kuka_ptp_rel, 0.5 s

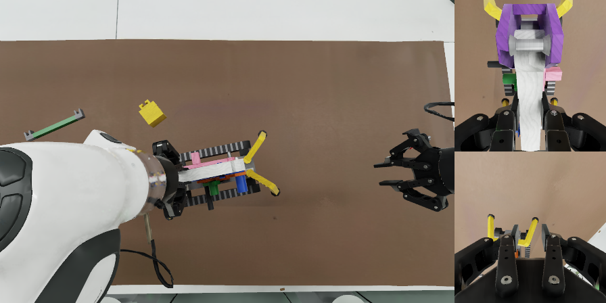R joints -3 -15 1 -123 21 105 69, 470 -330 262, -3 33 -94, -97 -24 -6, 35. L joints 5 -10 -39 -114 -14 116 -126, 466 88 265, 5 -19 -98, 98 19 1, 25. Camera 462 0 748, 11 0 -99, 0 -100 0

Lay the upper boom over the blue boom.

L: PTP_REL {A1 -0.12, A2 -0.09, A3 -0.09, A4 -1.60, A5 -0.26, A6 1.83, A7 0.74}
L: GRIP(0.0)
